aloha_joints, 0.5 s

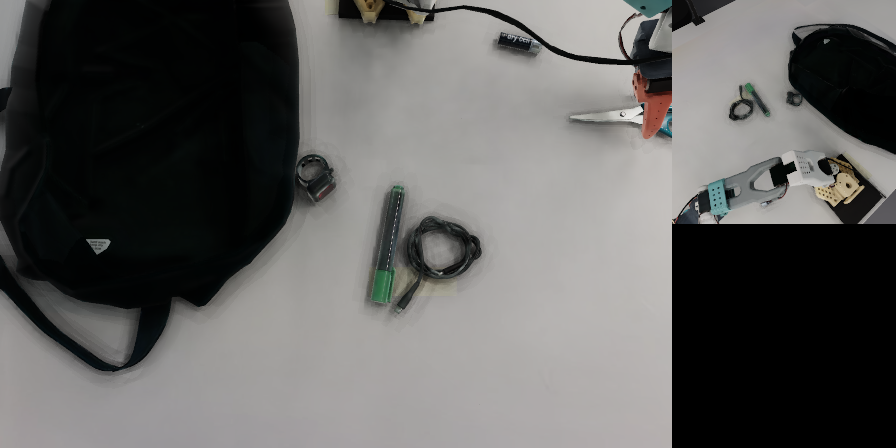R joints -68 38 -21 56 -62, 120 272 16, 11 27 -96, -99 -4 -13, 44. Camera 380 -23 534, -20 -5 -98, -6 100 -4
[-1.182, 0.660, -0.369, 0.981, -1.083, 0.32]

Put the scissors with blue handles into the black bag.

[-1.181, 0.686, -0.364, 0.920, -1.084, 0.00]
